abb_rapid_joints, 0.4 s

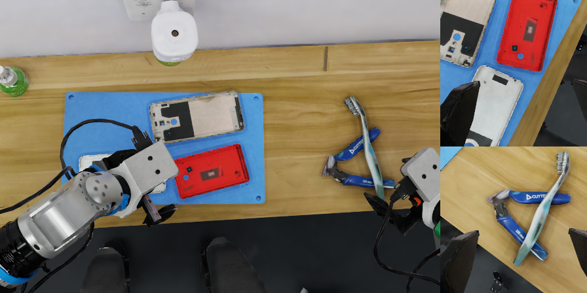R joints 3 -53 -9 15 14 17 58, 237 -299 88, 48 43 -77, 65 -76 -2, 79. L joints -35 40 -41 -22 -30 66 -19, 227 51 86, 23 -49 -84, -86 -51 6, 80. Camera 144 9 864, 18 -6 -98, 1 -100 6
T_ROB_R: MoveAbsJ [2.9,-52.6,-9.4,14.8,14.1,16.7,58.3], vmax, fine, tool0;
T_ROB_R: g_MoveTo 79.0;
T_ROB_L: MoveAbsJ [-35.1,40.4,-41.5,-22.4,-30.3,65.8,-19.0], vmax, fine, tool0;
T_ROB_L: g_MoveTo 79.5;

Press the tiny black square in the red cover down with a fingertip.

T_ROB_R: g_MoveTo 79.6;
T_ROB_L: MoveAbsJ [-35.0,40.6,-40.8,-23.0,-30.7,65.5,-18.8], vmax, fine, tool0;
T_ROB_L: g_MoveTo 79.8;
